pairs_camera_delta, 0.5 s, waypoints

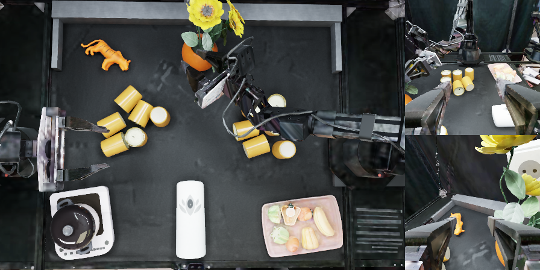R -23 -174 682, -72 -65 25, 69 -60 41, 43. L -189 25 554, 100 -1 2, 2 99 -11, 55. Camera 856, 3 -7 -100

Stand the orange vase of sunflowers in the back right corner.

R: position x=+2 y=-4 z=+15 rotation rx=-17.7 ry=+5.5 rz=-12.9 grip=+1 | L: position x=+0 y=+0 z=+0 rotation rx=+0.1 ry=+0.0 rz=+0.0
